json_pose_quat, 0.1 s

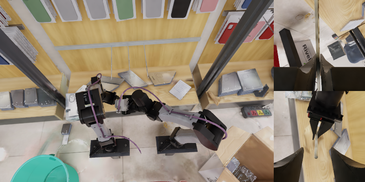R 217 91 417, 40 76 -51, 85 -10 52, 50. L 272 127 324, 16 -53 -83, 85 -35 39, 6. Camera -180 24 1282, 48 0 -88, -5 -100 -2
{"right": {"position": [0.217, 0.091, 0.417], "rotation": [0.109, -0.563, -0.661, -0.484], "gripper": 0.050}, "left": {"position": [0.272, 0.127, 0.324], "rotation": [0.279, 0.819, 0.496, -0.069], "gripper": 0.006}}

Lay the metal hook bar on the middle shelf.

{"right": {"position": [0.217, 0.093, 0.416], "rotation": [0.113, -0.568, -0.658, -0.480], "gripper": 0.009}, "left": {"rotation": [0.279, 0.819, 0.496, -0.068], "gripper": 0.000}}
